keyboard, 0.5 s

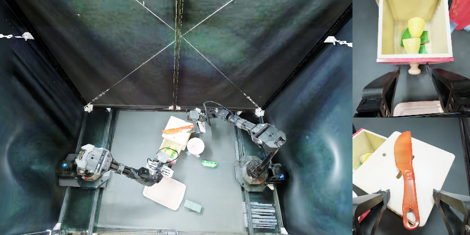R 99 1102 476, -73 68 -10, -14 -1 99, 63. L -36 1173 279, 26 72 64, 93 -1 -37, 50. Camera 1227, 3 90 44, 100 -3 0

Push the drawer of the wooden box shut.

L> d25 r1 w57
